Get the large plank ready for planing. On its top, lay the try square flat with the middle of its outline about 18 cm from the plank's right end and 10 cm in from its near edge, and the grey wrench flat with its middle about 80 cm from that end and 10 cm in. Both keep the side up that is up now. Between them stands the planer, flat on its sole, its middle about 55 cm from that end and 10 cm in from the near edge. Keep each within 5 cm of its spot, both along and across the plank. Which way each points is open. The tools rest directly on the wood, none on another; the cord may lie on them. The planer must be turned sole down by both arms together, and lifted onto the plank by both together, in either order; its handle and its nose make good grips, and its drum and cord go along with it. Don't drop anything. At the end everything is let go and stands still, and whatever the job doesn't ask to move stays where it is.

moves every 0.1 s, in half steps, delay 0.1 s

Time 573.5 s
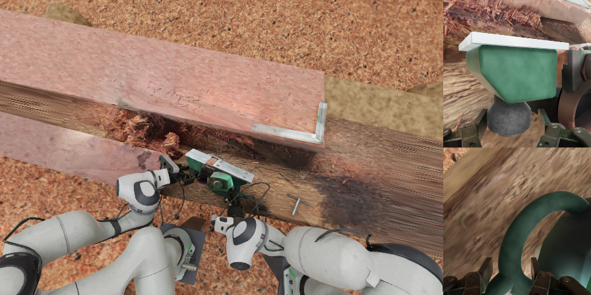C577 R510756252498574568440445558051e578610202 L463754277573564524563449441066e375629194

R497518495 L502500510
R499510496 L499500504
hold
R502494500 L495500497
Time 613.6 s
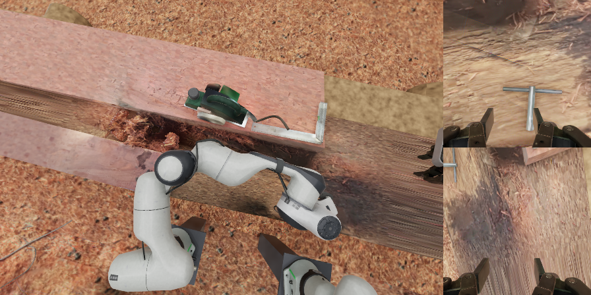C577 R668679274501600500541500591059e622602164 L580741241512598515592495462053e460665270

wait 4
L497498503e498496500
L495490505e496488499
L490480508500502502500e491474498
L485468516501504504500e487458495
L480452521501506506500e482438492
L477436527501508506500e475420487
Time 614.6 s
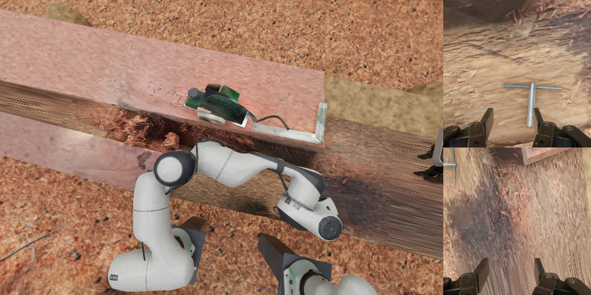C577 R668679274501600500541500591059e622602164 L579739240511598514592495462053e460662270

L472424531501508506500e469404480
L468416531501510506500e465390471
L465410528502510508500e463380461
L464404522502510508500e464370448
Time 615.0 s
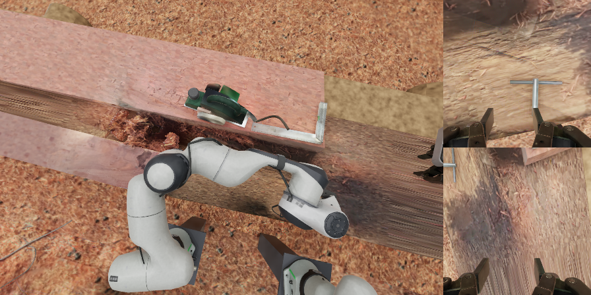C577 R668679274501600500541500591059e622602164 L576729241508599511591497458053e457650267

L464402514502510508500e466364436
L465400508504510507500e469360421
L467404499504510509500e473358403
L469408490504510509500e478360388
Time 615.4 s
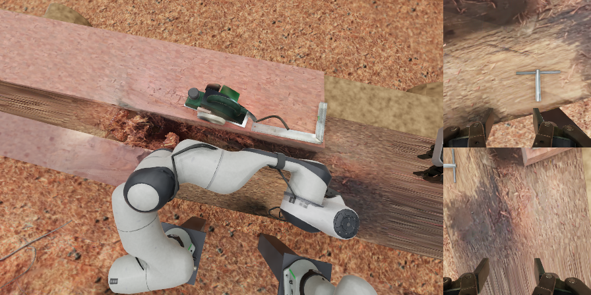C577 R667679274500600500542500591059e622602164 L571714238504600506588499453053e453630257

L476414483504510507500e485364372
L483422477504508507500e492370357
L490432472503506505500e499380343
L498446470505506505500e509392332
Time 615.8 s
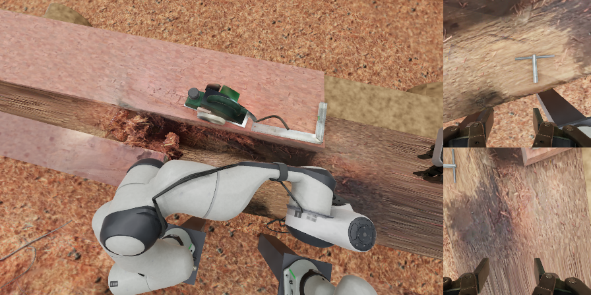C577 R667679274500600500542500591059e623602164 L569704231501600502586500450053e451615243

L507460468507504503500e519408322
L516476468507502503500e532424315
L522494471509502502500e543442309
L529512475510500500500e555462308
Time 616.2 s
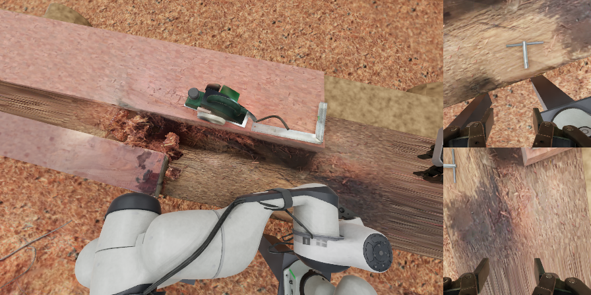C577 R667679274500600500542500591059e623602164 L570698221501600499585499448053e454602220

L537528484512500499500e564482310
L541546493512498499500e573502317
L542566505512498499500e583522325
L545578517514496497500e589538336
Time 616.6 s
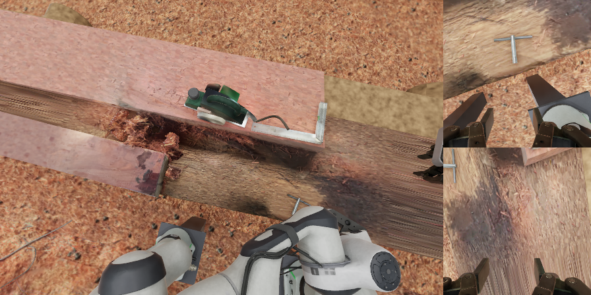C577 R667679274500600500542500591059e623602164 L577704212502600499586498449053e463599192

L547580529515496495500e589552350
L544586542515496495500e589564364
L538590553515496495500e589574383
L533594560516496497500e587582400
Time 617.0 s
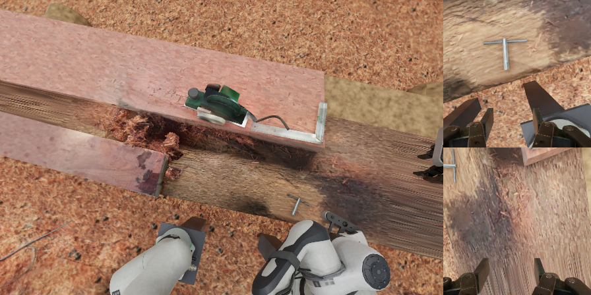C577 R667679274500600500542500591059e623602164 L582715212505600503587497452053e474605173

L528592566516496497500e582586415
L524588566516496497500e577586428
L521580569515496495500e569584440
L519570568513498495500e561580452
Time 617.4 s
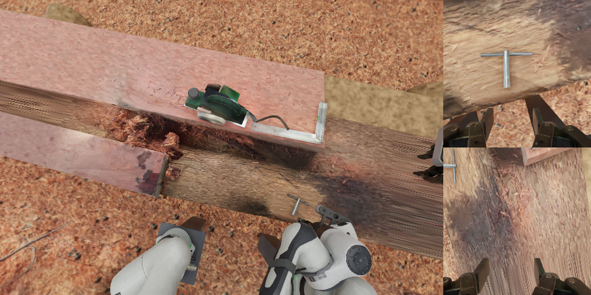C577 R667679274500600500542500591059e623602164 L585731220507599510589499455053e485617159

L514560565511498496500e554574464
L513548559510498498500e546564474
L511538551510500498500e537552482
L511524541505500497500e528538490
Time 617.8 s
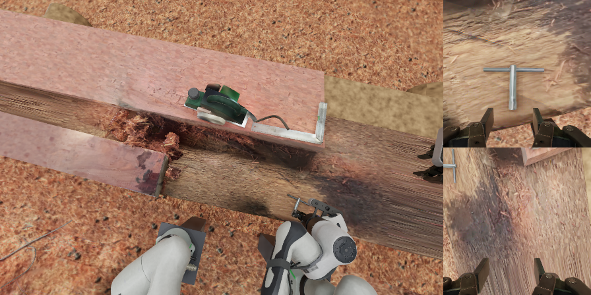C577 R667679274500600500542500591059e623602164 L585743229507598517591501458053e493628152

L512512528e518524496
L512500518e509508502
L512490510
L511486506
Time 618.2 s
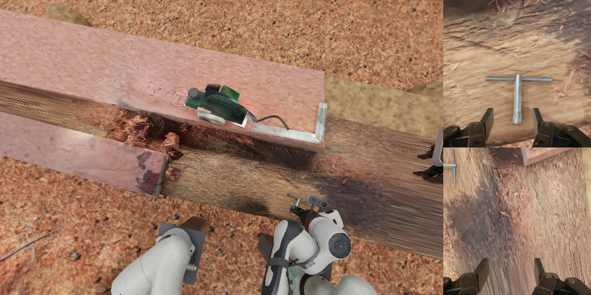C577 R667679274500600500542500591059e623602164 L585746232507598520591501459053e496633150

L511486504
L509486504
L507488503
L504490501
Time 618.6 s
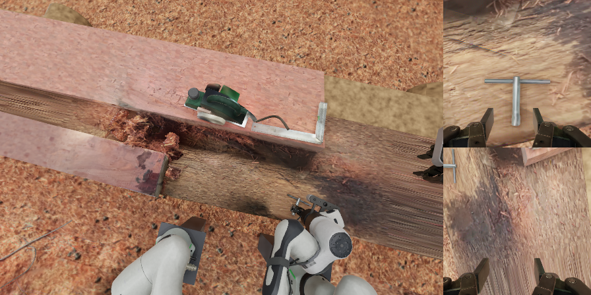C577 R667679274500600500542500591059e623602164 L586746233508598520591501458053e496633150

L501492496
L498494492
L498496490
L496496491
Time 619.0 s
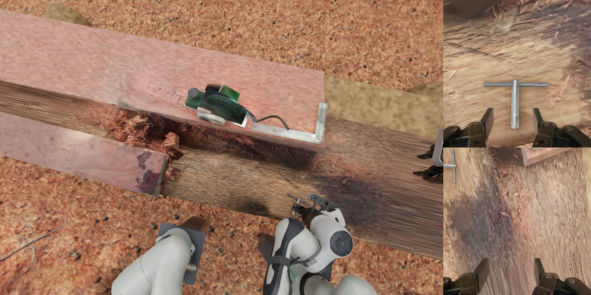C577 R667679274500600500542500591059e623602164 L587745234509598520591500457053e497633151

L496498491
L494500493
L493502495
L493502497
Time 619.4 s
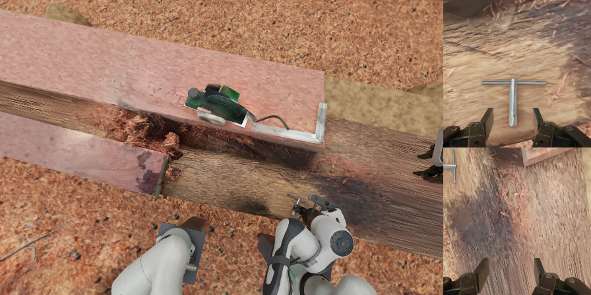C577 R667679274500600500542500591059e623602164 L588744233510598518590499457053e496632151

L494502499
L494502501
L494502501
L496502501
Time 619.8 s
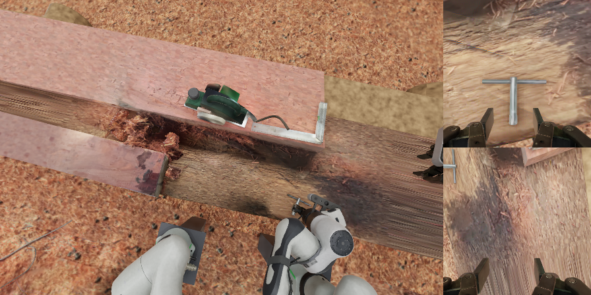C577 R667679274500600500542500591059e623602164 L587744232509598518591499458053e496632151

hold
hold
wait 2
L501528504
L504554509
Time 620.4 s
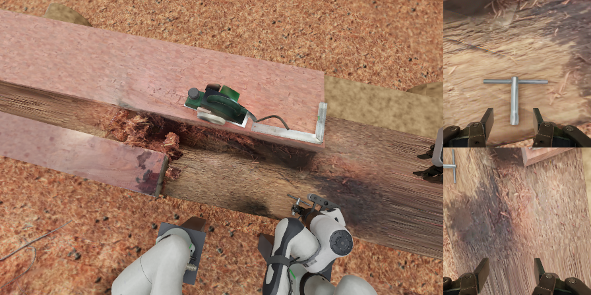C577 R667679274500600500542500591059e623602164 L587745232509598518591500458053e497632152

L504556511
L511562522
L513560530506500499500
L515558534508500498500
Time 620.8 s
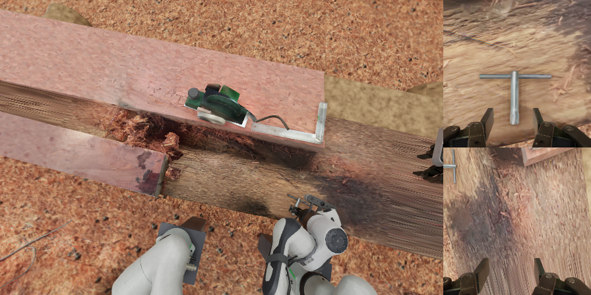C577 R667679274500600500542500591059e623602164 L585752231508598515590499457053e498634153

L517554533508500498500
L521548530508498498500
L523542530508498498500
L525538529508498498500
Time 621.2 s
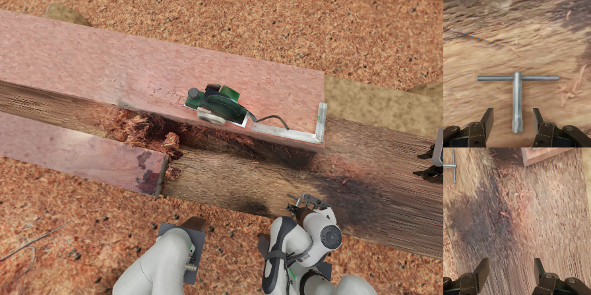C577 R667679274500600500542500591059e623602164 L585757232508598516590500457053e500635154

L525536529508500498500
L523536530508500498500
L520538528505500497500
L520534528505498497500
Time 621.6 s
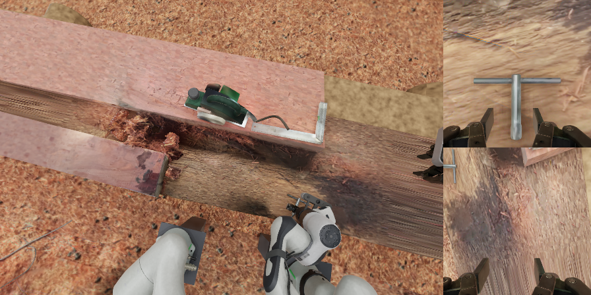C577 R667679274500600500542500591059e623602164 L586760233508598516590500457053e502637154

L518528527506498499500
L518522527506498499500
L520520524506498499500
L517520523506498499500
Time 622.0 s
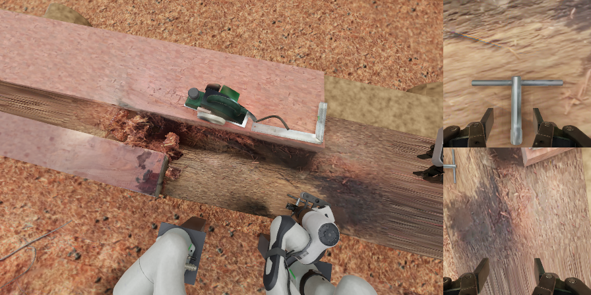C577 R667679274500600500542500591059e623602164 L586761233508598516590499457053e503639154

L517520523506498499500
L513520522506500499500
L510516516
L504510509
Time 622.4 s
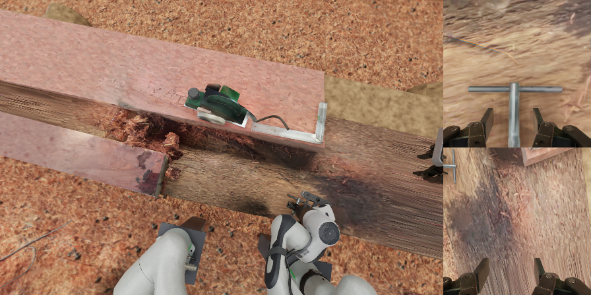C577 R667679274500600500542500591059e623602164 L588763236509598518590500457053e504641155

L503502503
L502496498
L497496497
L495496497
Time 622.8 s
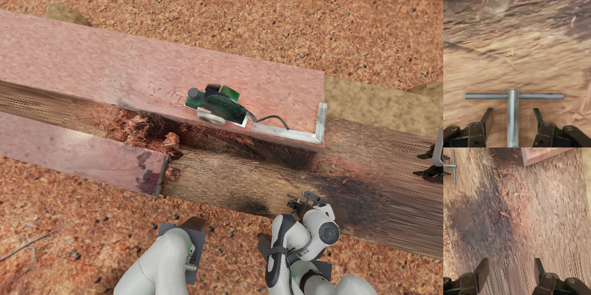C577 R667679274500600500542500591059e623602164 L589764236509598519590500457053e505643154

L495496497
L495496497
L495496497
L495496497
L495496497
L495496497
L495496497498498500460
L495496497498498500460
L495496497498498500460
L492498493498500502463
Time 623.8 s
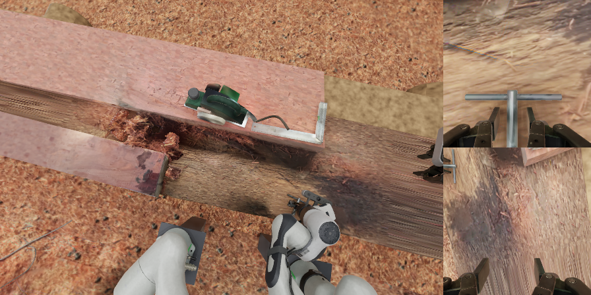C577 R667679274500600500542500591059e623602164 L589763237510598519590500457029e505643154

L492500491498500502479
L494500491498500502487
L494500491498500502487
L494500491498500502488
L494500491
L494500491
L494500491
L494500491
L494466491
L494432491
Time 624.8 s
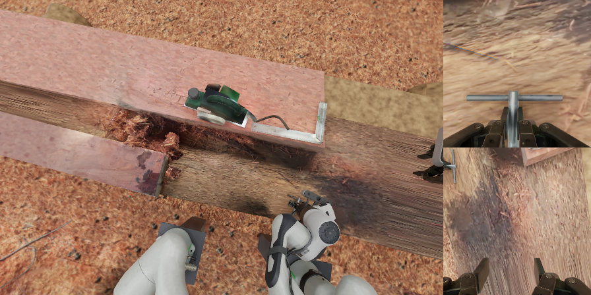C577 R667679274500600500541500591059e623602164 L589763237509598519590500457013e505642154

L493384497
L492350502
L470338513500490500490
L450344523500484498490
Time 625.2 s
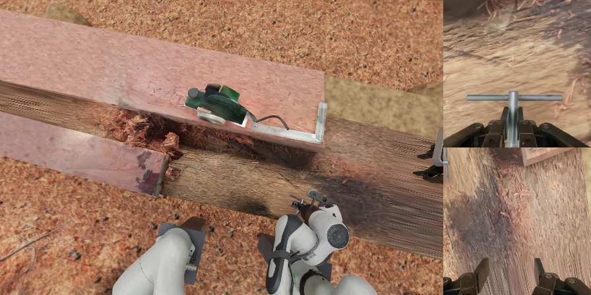C577 R667679274500600500541500591059e623602164 L589749236509598519590501456013e500637152

L428384534500478498490
L416424538500476500490
L415454541502474500490
L437470532504480501490
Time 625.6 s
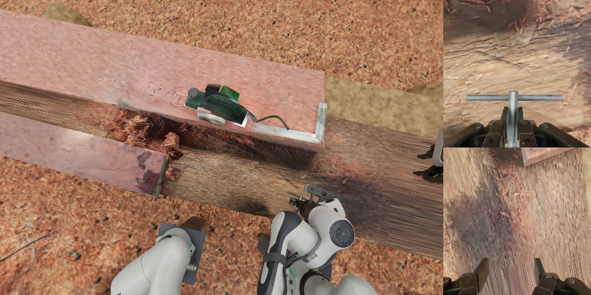C577 R667679274500600500541500591059e623602164 L578732241507598518593499464013e492627152

L442476535504480499490
L442476537506478499490
L434476545506476499490
L449476538506480499490
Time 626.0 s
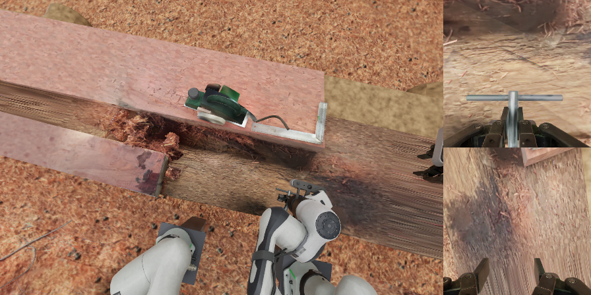C577 R667679274500600500541500591059e623602164 L567732246504598518596501474013e489624151

L447474540505480497490
L446474542505478497490
L439472548505476495490
L455474540505480495490
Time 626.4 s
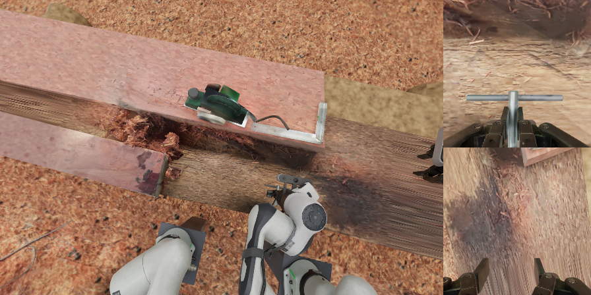C577 R667679274500600500541500591059e623602164 L555731252501598518599502484013e487623151

L453474541505478495490
L454474543505478495490
L445472549507476494490
L460472543507480494490
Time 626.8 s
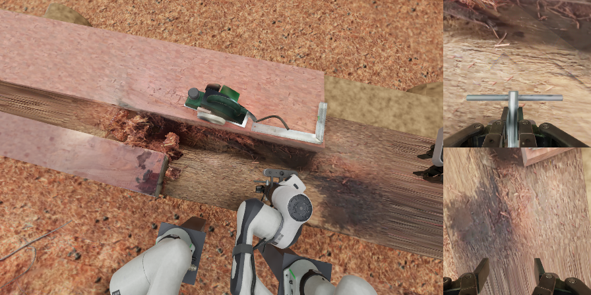C577 R667679274500600500541500591059e623602164 L544731257499598518600502494013e486622151

L457472546507478494490
L455470548507478494490
L448470554507476494490
L461470549509480494490
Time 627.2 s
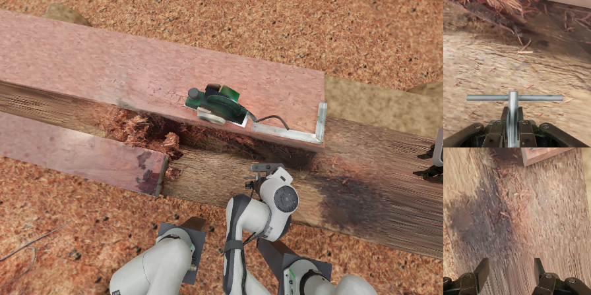C577 R667679274500600500541500591059e623602164 L532731263497598517600503505013e485621152

L458470552509478494490
L457470556509478496490
L448470564509474496490
L460470562509478496490
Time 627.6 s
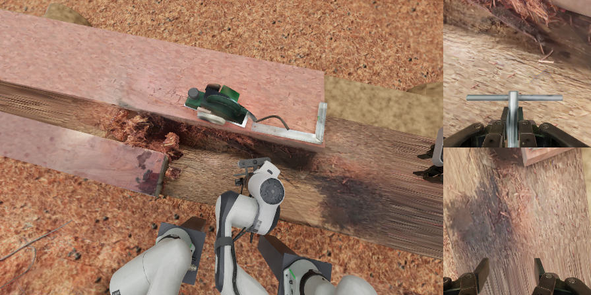C577 R667679274500600500541500591059e623602164 L521731267495599516599502515013e485620153

L455468567509478496490
L452468572512478497490
L443466576512476497490
L455468569512480497490
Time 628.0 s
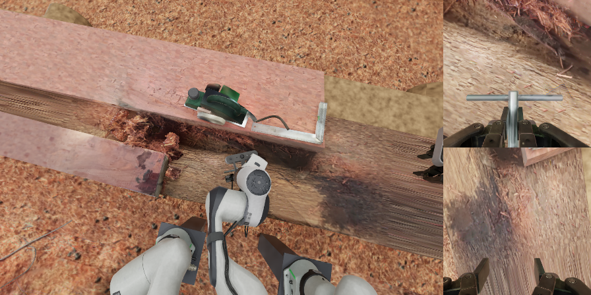C577 R667679274500600500541500591059e623602164 L511731272494599515597502525013e486620155

L452466572512478497490
L449466576512478499490
L440466582512476499490
L453466576512480499490
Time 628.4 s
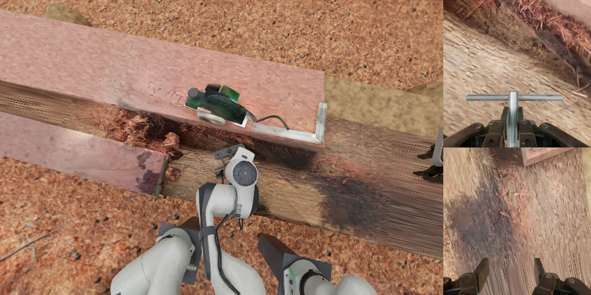C577 R667679274500600500541500591059e623602164 L501730277493599514594502535013e489619159

L447464577513480501490
L443464580513480501490
L434464584513478501490
L447464577513482501490
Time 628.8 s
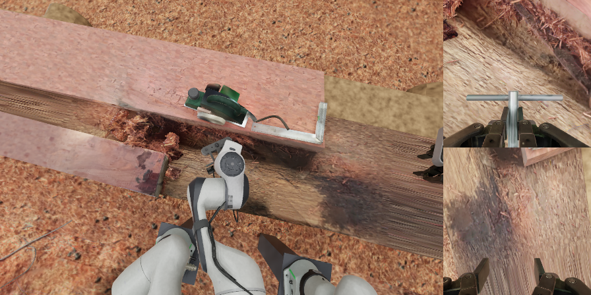C577 R667679274500600500541500591059e623602164 L493730282492599513590502544013e491619163

L442464582513482501490
L440464584513480501490
L433464590511478502490
L448466583511482502490
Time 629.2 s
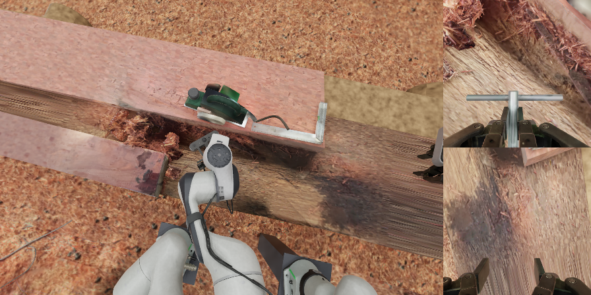C577 R667679274500600500541500591059e623602164 L480730288489599513584502555013e494619169

L449466589511482502490
L451466596511482502490
L445466604511480502490
L457468595511482502490
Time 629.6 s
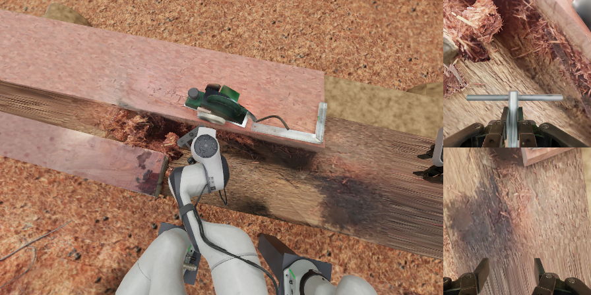C577 R667679274500600500541500591059e623602164 L470729294487599511578503563013e496618177

L454468600511482502490
L453468604511480502490
L446468612511476502490
L456468601511480502490
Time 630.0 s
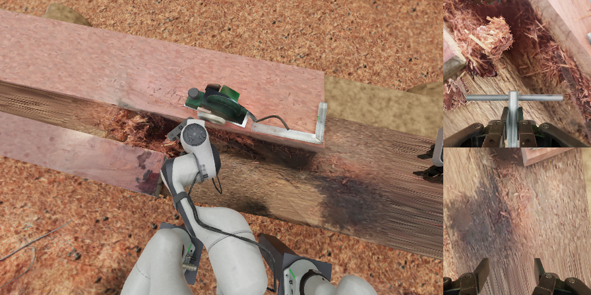C577 R667679274500600500541500591059e623602164 L462729300486599510573503569013e497618186

L455470606511480502490
L454470610511478502490
L448470618511476504490
L457470605511480504490
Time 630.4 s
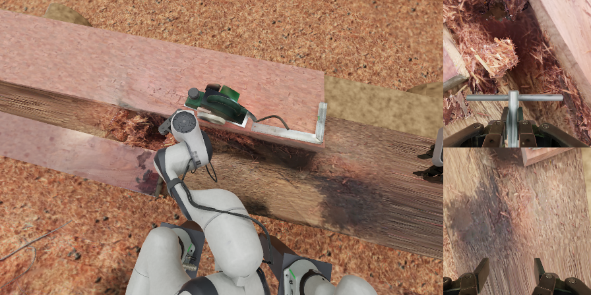C577 R667679274500600500541500591059e623602164 L453729308485599509565503576013e498618197

L456470610511480504490
L457472614509480502490
L454474620509478502490
L461474606507480503490
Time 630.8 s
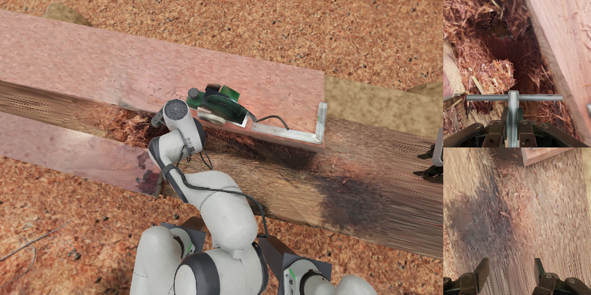C577 R667679274500600500541500591059e623602164 L446729319485598509557501582013e497620209

L460474609505480505490
L462476610505478505490
L460480619504478507490
L463482604502482510490
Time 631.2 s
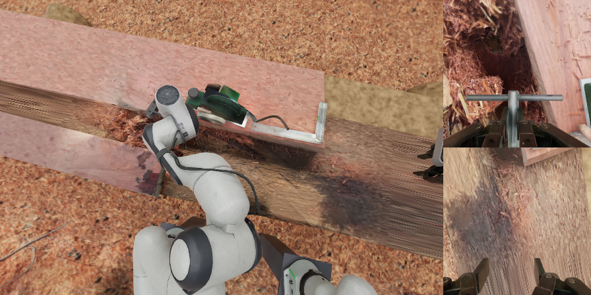C577 R667679274500600500541500591059e623602164 L441729330486599509549499587013e494621220

L458486607503482512490
L456492612501480514490
L456496620501478514490
L461498604499482515490
